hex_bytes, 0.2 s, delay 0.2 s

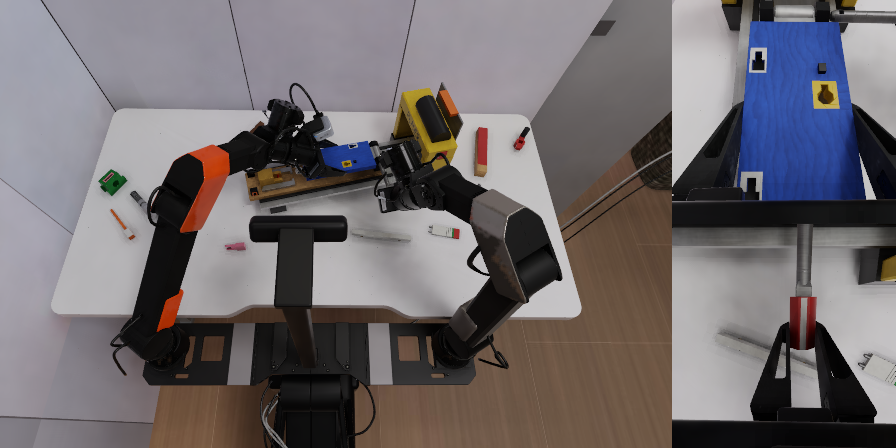R 149 796 477, -12 88 46, 97 0 24, 18. L 23 798 586, 83 53 19, 25 -4 -97, 76. Camera 896, 2 89 46, 100 -2 0

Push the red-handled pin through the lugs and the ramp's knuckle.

822803817800800800FFF8008008008008008005D1
